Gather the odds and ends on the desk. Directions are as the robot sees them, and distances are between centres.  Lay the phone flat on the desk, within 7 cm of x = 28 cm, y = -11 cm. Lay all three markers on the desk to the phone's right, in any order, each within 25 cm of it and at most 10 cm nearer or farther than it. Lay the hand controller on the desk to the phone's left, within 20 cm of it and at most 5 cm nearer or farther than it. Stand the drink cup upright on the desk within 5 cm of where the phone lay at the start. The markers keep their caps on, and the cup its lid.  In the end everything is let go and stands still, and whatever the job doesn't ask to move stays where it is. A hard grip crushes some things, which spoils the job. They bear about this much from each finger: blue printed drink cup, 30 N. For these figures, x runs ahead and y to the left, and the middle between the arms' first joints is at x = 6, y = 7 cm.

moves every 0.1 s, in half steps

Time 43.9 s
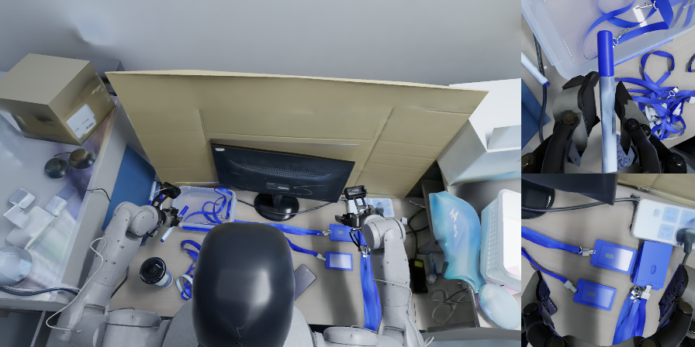C562 R587784362490581558598499519121e601761253 L431793360533589532587485452015e381753268

L639470484495530492490
L643480475499534492490
L646488467499536492490e530506554
L644492463500536494490e531498560
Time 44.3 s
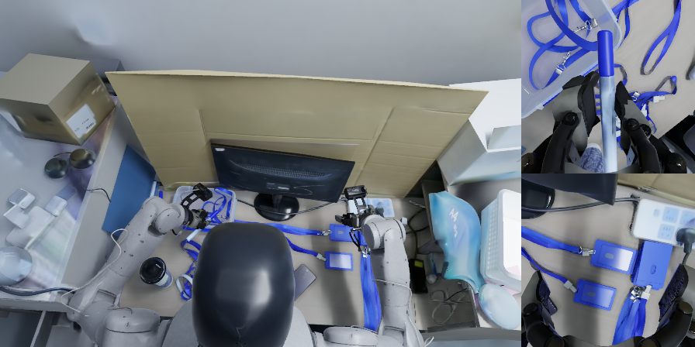C562 R587784362490581558598499519121e601761253 L459789355544587522573480434015e387754279

L639496460500534496490
L643500455498532496490
L643502449498530498490
L642504445498530500490e563498564
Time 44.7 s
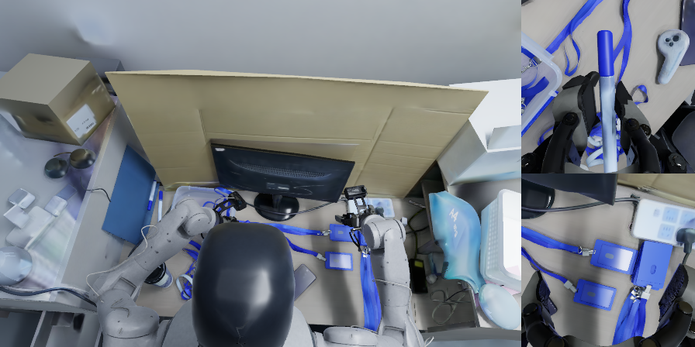C562 R587784362490581558598499519121e601761253 L487790346549587511557478421015e399757290

L640506439498528502490e565490567
L634510442500526506490
L636512436498524506490
L633514430498522506490
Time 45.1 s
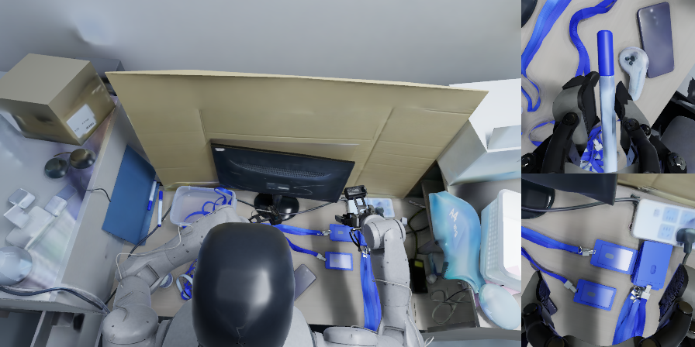C562 R587784362490581558598499519121e601761253 L510792336547588503545479413015e412757300

L631518428500520506490e596484545
L631522424502518506490e599474543
L625526429507518508490
L625532425508518505490
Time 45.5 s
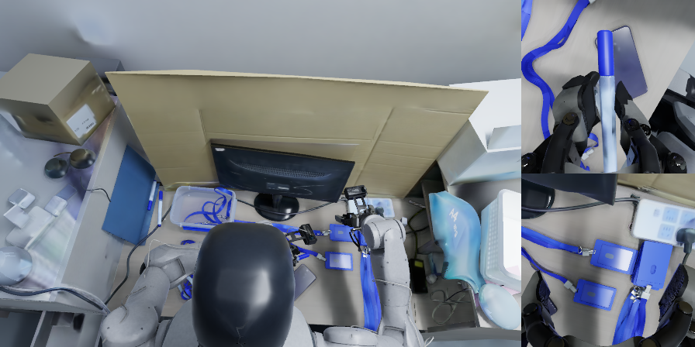C562 R587784362490581558598499519121e601761253 L536796322544590499535482408015e432754306

L623542423512514499490
L616550421516510497490e593498479
L602568418521506492490e574510464
L594578421527506488490
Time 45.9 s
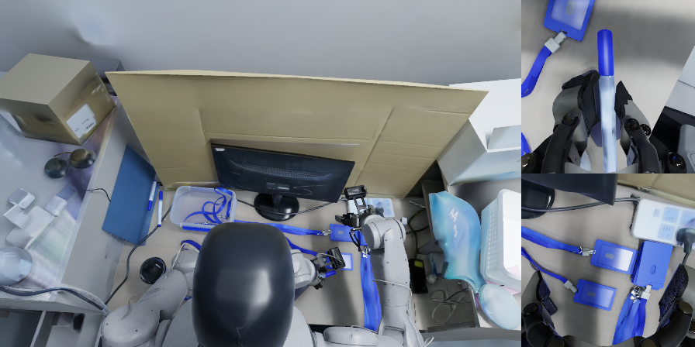C562 R587784362490581558598499519121e601761253 L560805309547588509530493405015e451755302

L567588429519504491490
L548586444514504493490
L522580472508502495490
L507572483
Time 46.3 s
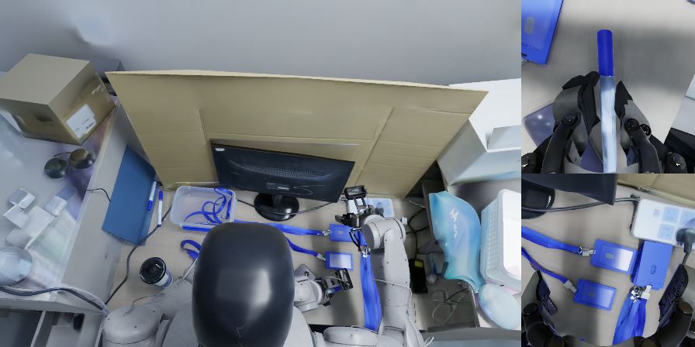C562 R587784362490581558598499519121e601761253 L570823299553583518527503404015e458760292

L500558494
L500544494
L502530494
L502522494e503510480
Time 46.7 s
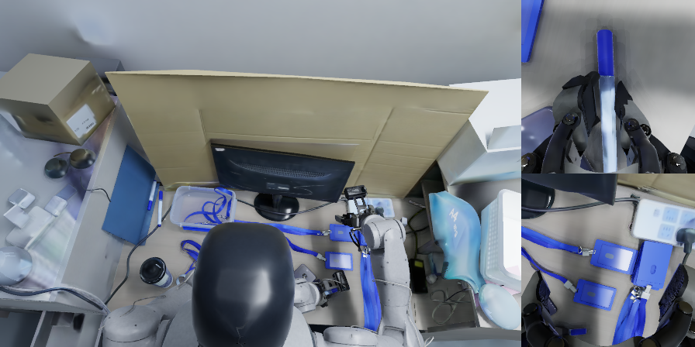C562 R587784362490581558598499519121e601761253 L570832300553583518527503404015e459761289

L502510494500500500514e501508484
L501504492498500500508
L502500496498500500506
L502500496
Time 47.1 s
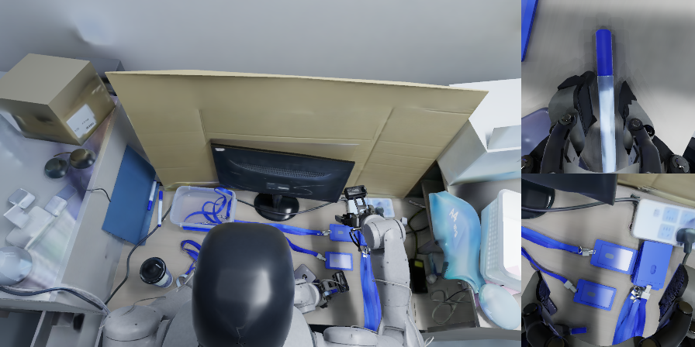C562 R587784362490581558598499519121e601761253 L570833299553583518527503404023e459762288

L502498496
L502498496
L502500496
hold
hold
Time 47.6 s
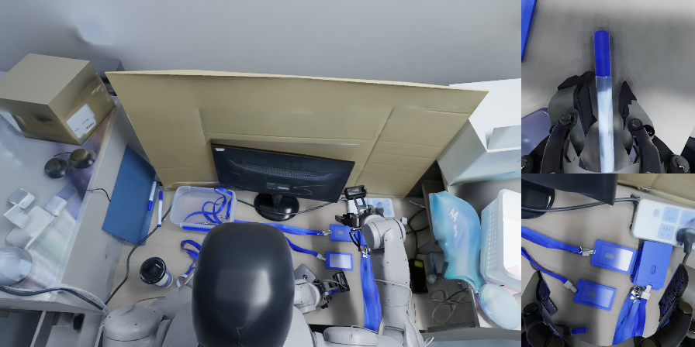C562 R587784362490581558598499519121e601761253 L570832299553583517527502404023e459762288

hold
hold
L494482498
L486462495
L480446501
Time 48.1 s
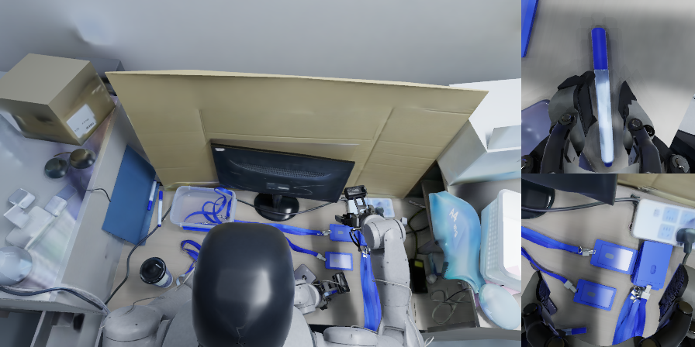C562 R587784362490581558598499519121e601761253 L568828297553583516527502404023e456762289

L476444504
L454444525504488500500
L433444543504480502500
L410446563502472506500
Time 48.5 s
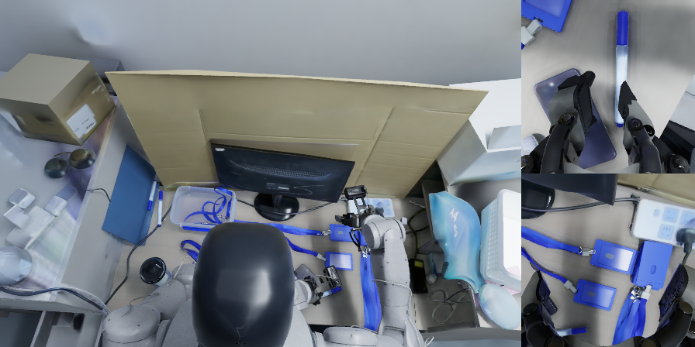C562 R587784362490581558598499519121e601761253 L560819301550584521534503406023e449762293

L401444572502468506500e429500521
L395446578502466506506e425498520
L393450574500466504506
L391452576500466504507
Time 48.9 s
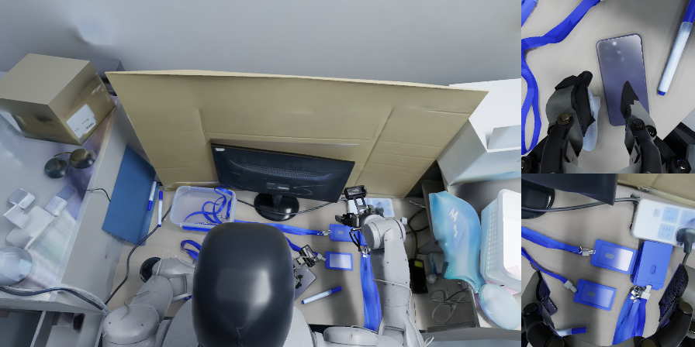C562 R587784362490581558598499519121e601761253 L536808316538586533558505418028e433761298

L390456580500464504500
L388462581500464500500
L386468579500464498500
L381474577498462498500
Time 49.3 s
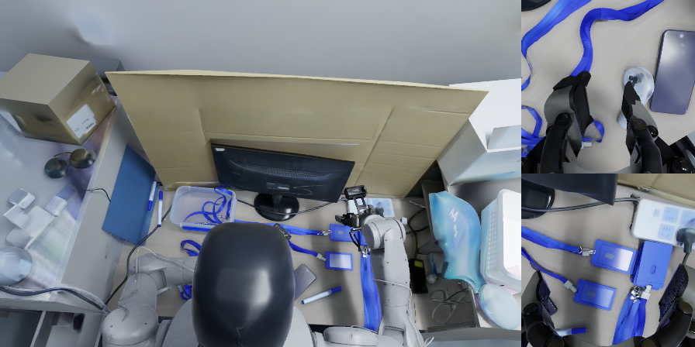C562 R587784362490581558598499519121e601761253 L513801331529587540576505436030e418758300

L381478575498462496500
L381484573500464496500
L379488573500464494500e425498459
L379490571499462492500e430500449
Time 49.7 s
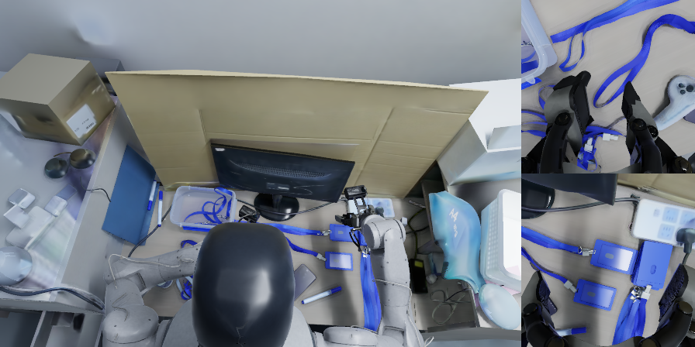C562 R587784362490581558598499519121e601761253 L493798344522587545589502454030e404756296

L377494569499462492500
L377496569501464492500
L375498569503464492500
L371502568501464492500
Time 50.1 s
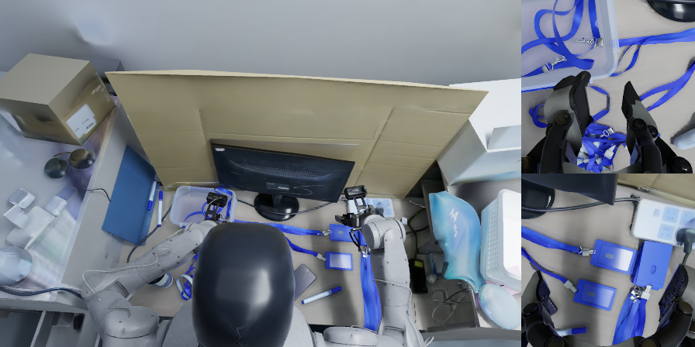C562 R587784362490581558598499519121e601761253 L466797359515585550598495480030e391755286

L369504566499464492500e471502454
L366506564496466494500e479504459
L366510558494468494500
L364514554492472497500
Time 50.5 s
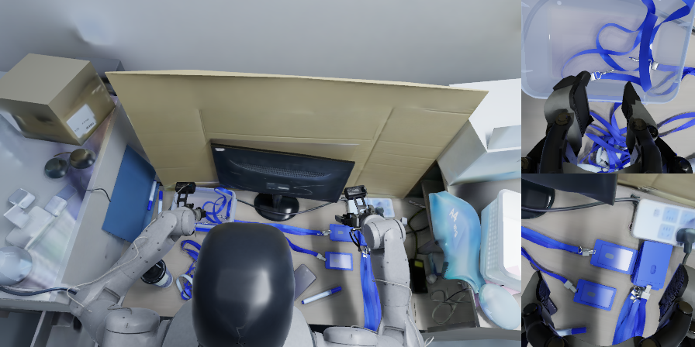C562 R587784362490581558598499519121e601761253 L441799371508587549599489502030e386754280

L361518550488476499500
L360526538478486500500
L362530528470492500500
L367542522470496502500
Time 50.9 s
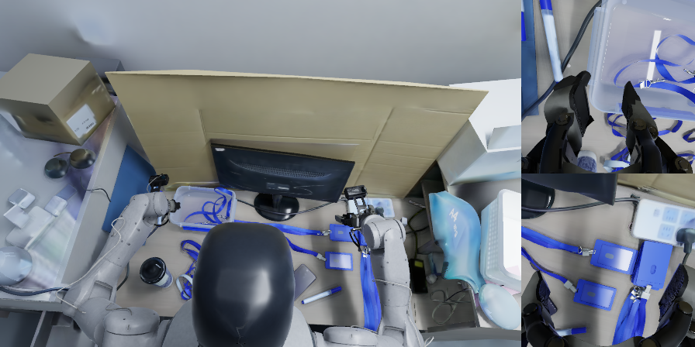C562 R587784362490581558598499519121e601761253 L415806377506594534599490510030e383750282

L377554519472500504500
L415556514484500501500
L453552512
L484532505e501496508
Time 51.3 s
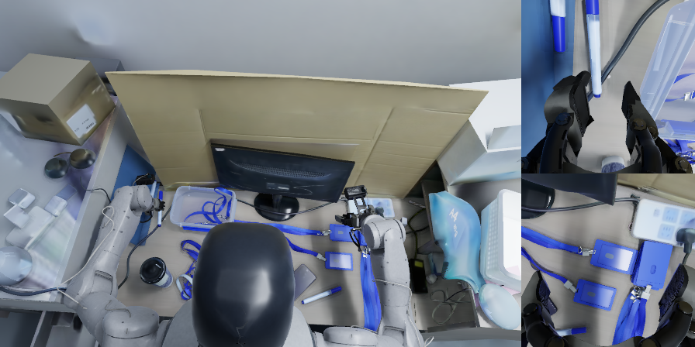C562 R587784362490581558598499519121e601761253 L400817379506597524599492511030e384748286

L496512500e496492506
L496496504
L496494504
L496496504
L496496504
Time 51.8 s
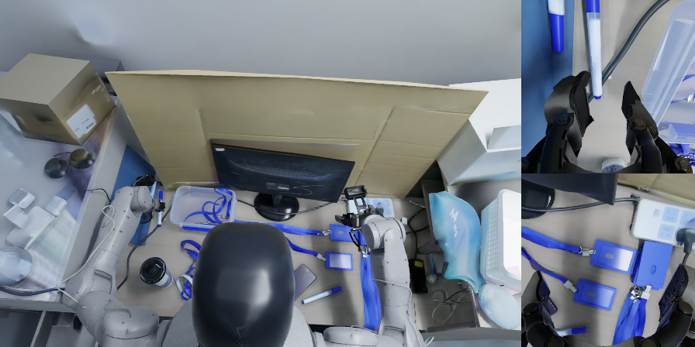C562 R587784362490581558598499519121e601761253 L400818379505597524599492511030e384747286

L498498504
hold
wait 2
L490516501512502501495
L480532499524504500495
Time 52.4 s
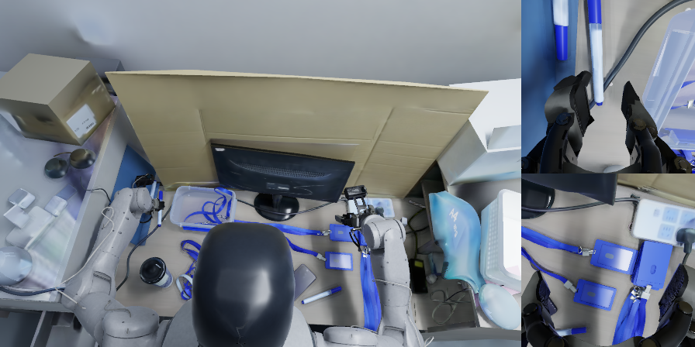C562 R587784362490581558598499519121e601761253 L399819381505595531599491510028e383748284

L477554490524504498489
L479560492522502498492
L490554497510500499495
L500548498
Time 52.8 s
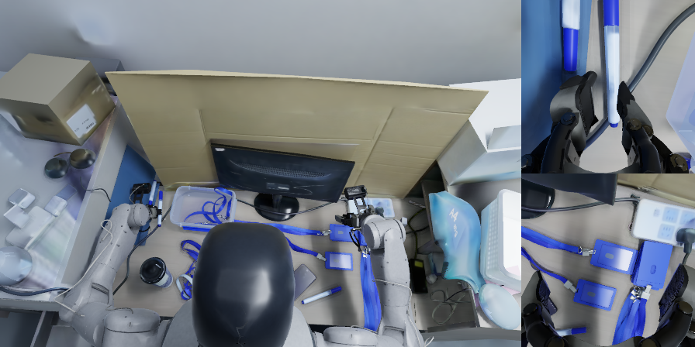C562 R587784362490581558598499519121e601761253 L395829380506590542599490507019e382751277

L506534506
L507526508
L504520506
L504518502
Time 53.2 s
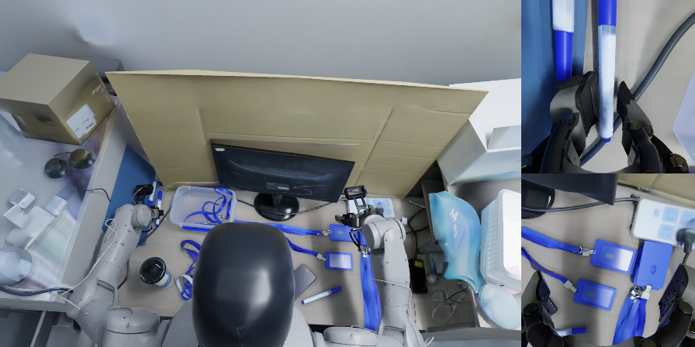C562 R587784362490581558598499519121e601761253 L395833381506591542599490508019e385753279

L504508502500502498481
L506504500500502498481
L504502500500500500487
L504502500500500500487
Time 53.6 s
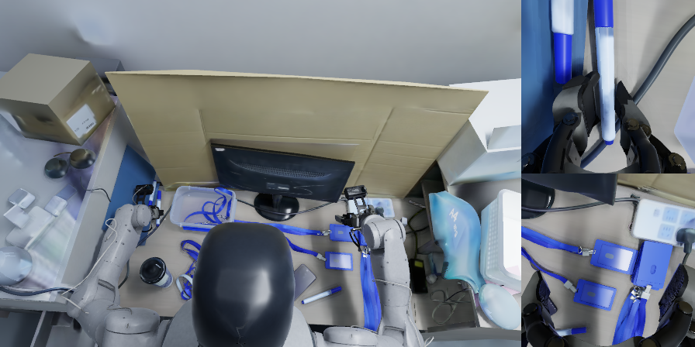C562 R587784362490581558598499519121e601761253 L395834382506590542599490507015e385753280

L504502498500500500487
L506502498
L504502498
hold
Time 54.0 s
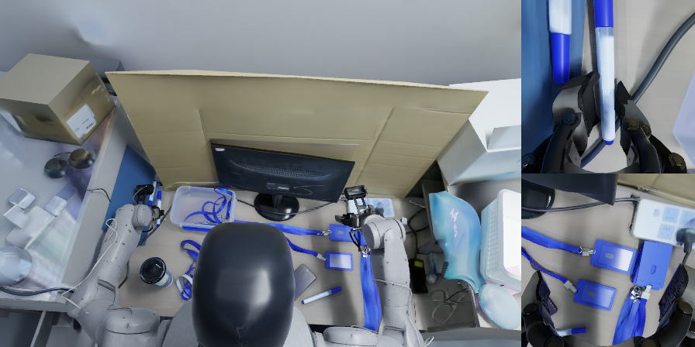C562 R587784362490581558598499519121e601761253 L396834382506590542599490507015e385753280

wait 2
L502486500498498500490
L504472500496496502490
L502448504496492506490
L501434508495490510490
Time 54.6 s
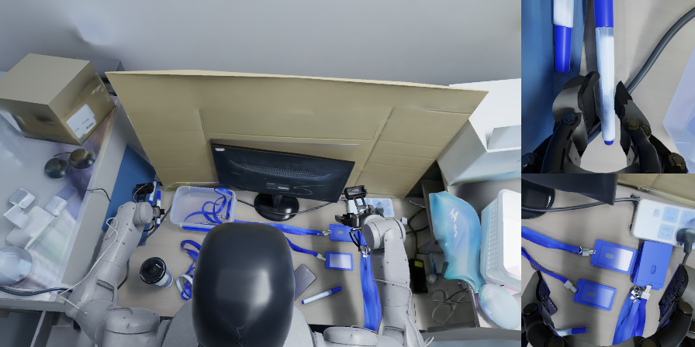C562 R587784362490581558598499519121e601761253 L396829381501592539599493512015e384752280

L505426510495490510490
L507424510495488508490
L503452510498494506490
L501478510
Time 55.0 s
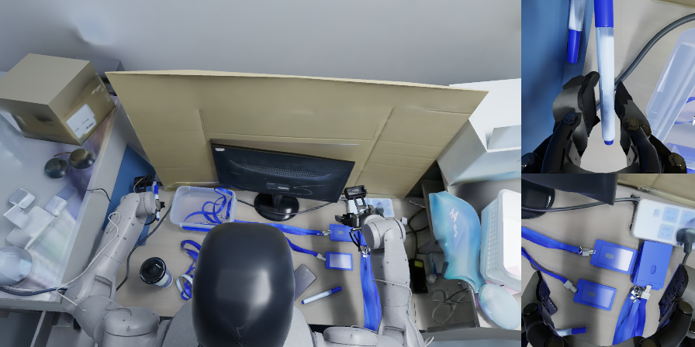C562 R587784362490581558598499519121e601761253 L398818382495593536598499518015e383749283

L496496502
L496494502
L496494502
L496494502
L496496502
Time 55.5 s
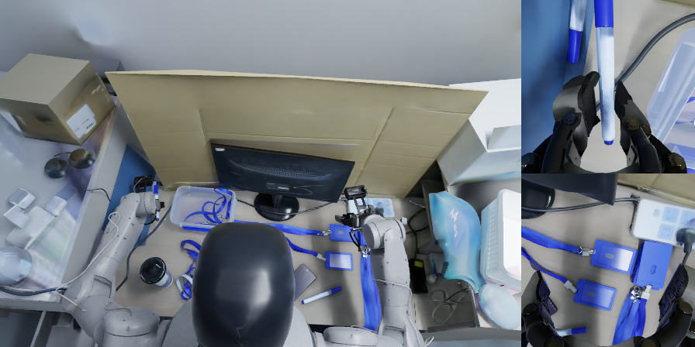C562 R587784362490581558598499519121e601761253 L397818382494593536598499518015e383749283

hold
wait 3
L525486486
L550472474500502498490
L589460455502508496490
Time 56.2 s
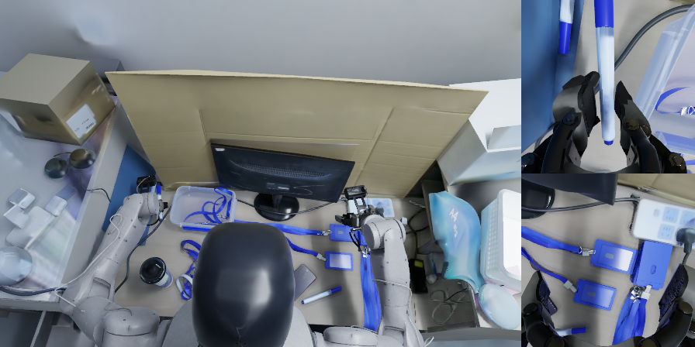C562 R587784362490581558598499519121e601761253 L402814380495593536598499518015e382749282

L608452442502508496490
L623450435502514496490
L625454433500518496490
L627460428500522496490
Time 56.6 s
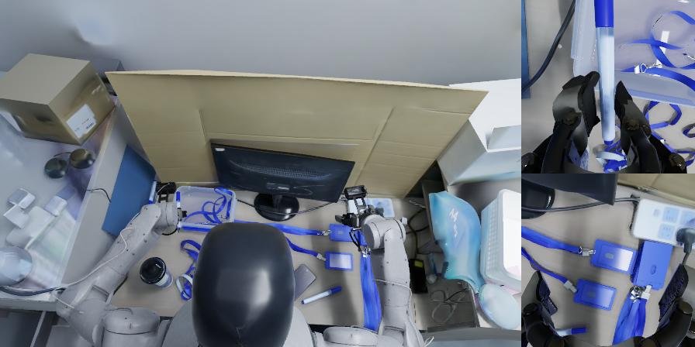C562 R587784362490581558598499519121e601761253 L424804368500593537599496511015e380748279

L627460430502526494490
L629464430502530494490
L629470428500532494490
L629478424499538492490
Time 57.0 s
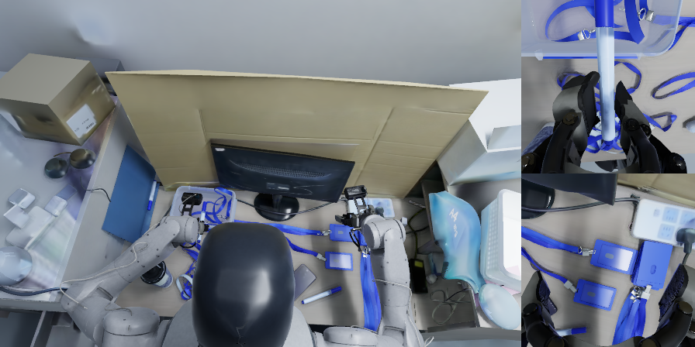C562 R587784362490581558598499519121e601761253 L449797354509593536599493492015e383750281

L625482427499540492490
L621490425498544494490e527506534
L619494425498546494490e531504540
L615498427498548494490
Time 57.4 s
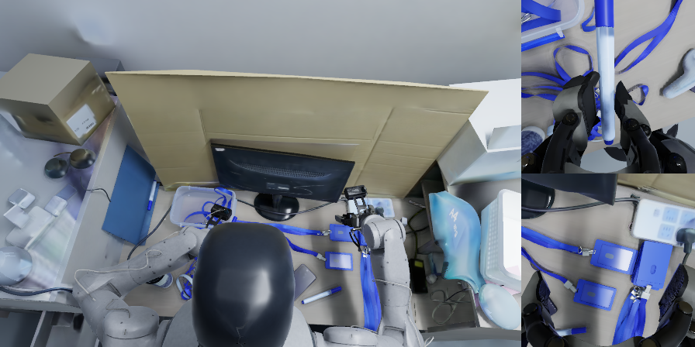C562 R587784362490581558598499519121e601761253 L472795339523593530592489464015e388751287

L615502425498550494490
L615506423496548494490
L615510423496548496490e560506550
L617512425496546496490e568500555
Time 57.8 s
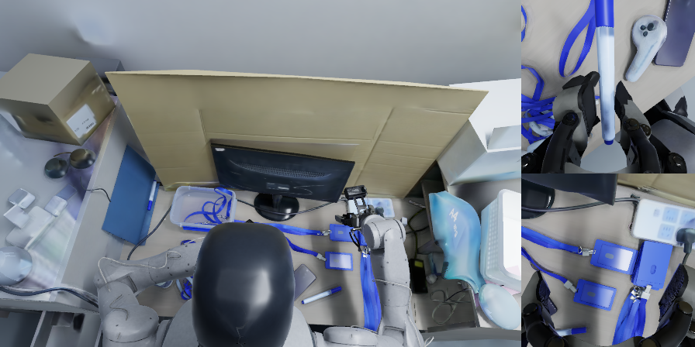C562 R587784362490581558598499519121e601761253 L498797322536592515572484432015e401755295

L615514429500544496490
L619518425500542496490
L621522423498540498490e599504539
L625526425500534498490e607500534
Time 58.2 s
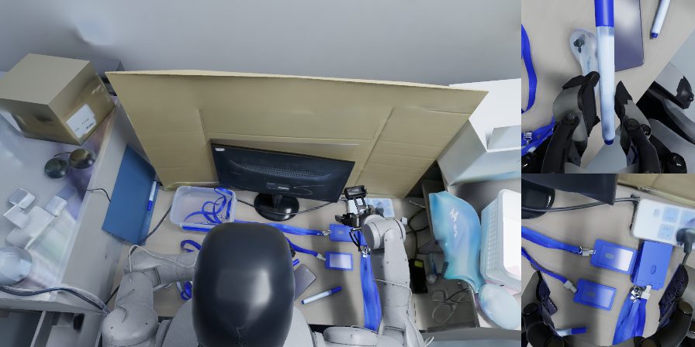C562 R587784362490581558598499519121e601761253 L521801308540591504550482415015e418757302

L625530429504530498490
L625540427504526498490
L625544427504520496490
L619554427504516496490
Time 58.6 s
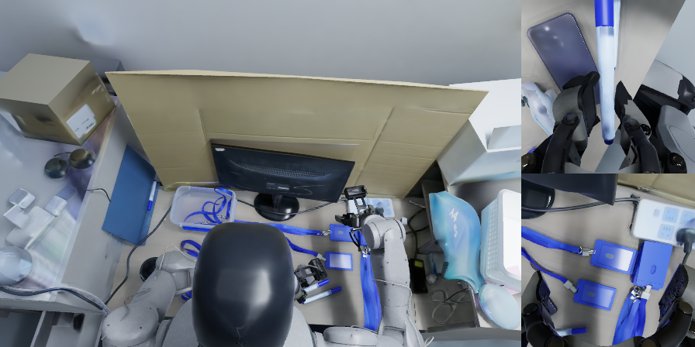C562 R587784362490581558598499519121e601761253 L546809295543590501535484408015e440758301

L615560427504516498490e609506462
L584562446502512500490e579506462
L553560464502508498490
L523566482
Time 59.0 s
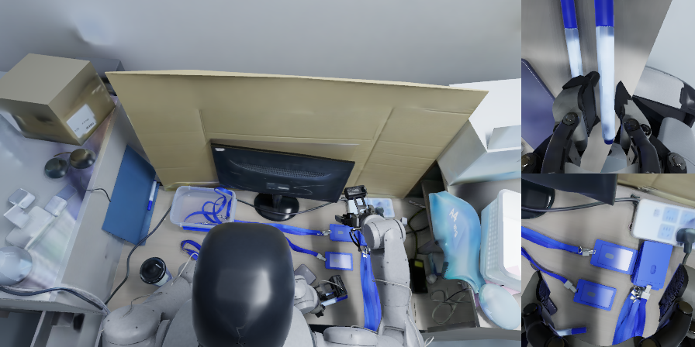C562 R587784362490581558598499519121e601761253 L561821286544590500528486405015e454760295

L507566487
L500556494
L502542494
L504528494
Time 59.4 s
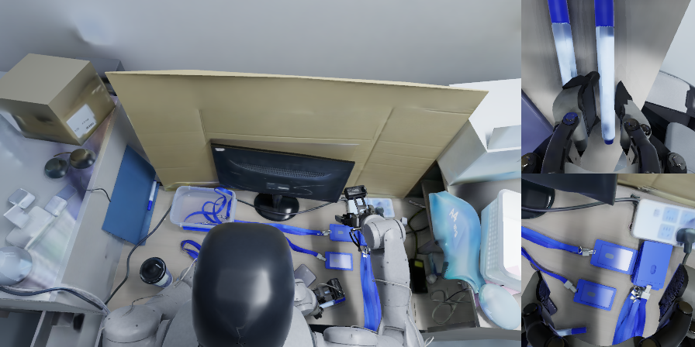C562 R587784362490581558598499519121e601761253 L561831286544590500528486405015e455762291

L503522492
L504512494498500500514
L504504494498500500508
L504498494500500498506
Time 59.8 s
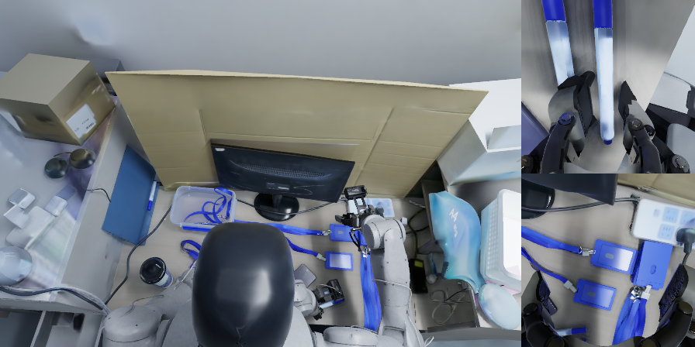C562 R587784362490581558598499519121e601761253 L561833286544590499528486405023e456762290

L502500494
L502500494
hold
hold
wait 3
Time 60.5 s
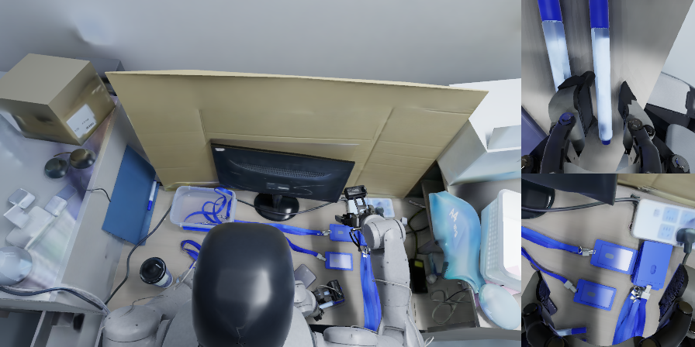C562 R587784362490581558598499519121e601761253 L562833285544590499528485405023e456762290

L494480500
L488458501
L484444507
L481440511
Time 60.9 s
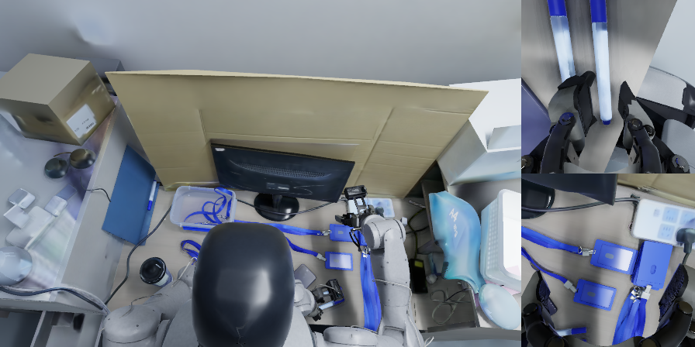C562 R587784362490581558598499519121e601761253 L559825285544590499528485405023e451762293

L456442535506490498500
L436442559510480497500
L414446581514474497500
L406442589516472495500e401496521
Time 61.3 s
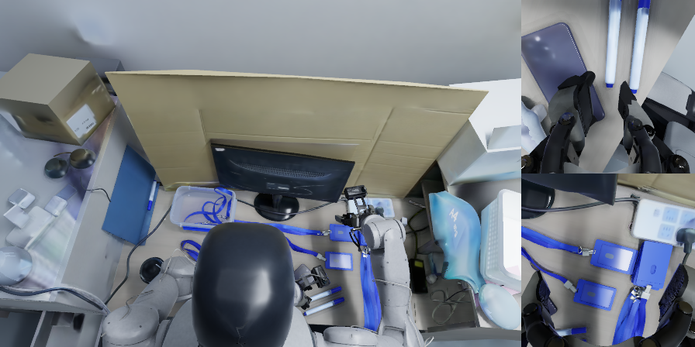C562 R587784362490581558598499519121e601761253 L545814297545588512542491410023e438760299

L397446594516470495500e399494514
L399450592516470497500
L396456590516470499500
L395458594514468499500
